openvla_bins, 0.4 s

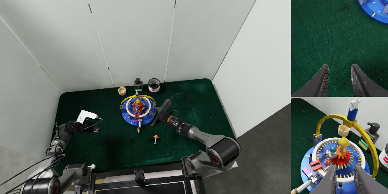R 40 78 950, -65 -34 68, 62 -75 22, 22. L -307 162 937, 19 4 98, 95 25 -20, 29. Camera 1051, -1 -53 -85

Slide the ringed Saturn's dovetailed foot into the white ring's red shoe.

130 163 130 146 172 51 75 127 129 127 128 128 128 77
